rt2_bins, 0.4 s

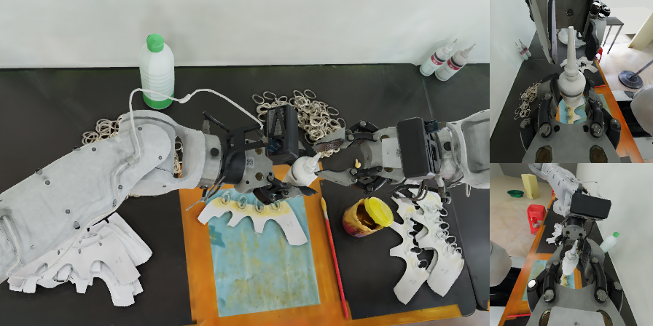R 353 -4 337, -2 99 -14, 99 4 15, 33. L 354 -6 264, -3 -97 -23, -100 3 0, 42. Camera 149 193 885, 33 -16 -93, -4 -99 15

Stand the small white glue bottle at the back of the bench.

0 121 128 131 155 127 158 182 121 127 129 132 128 100 208
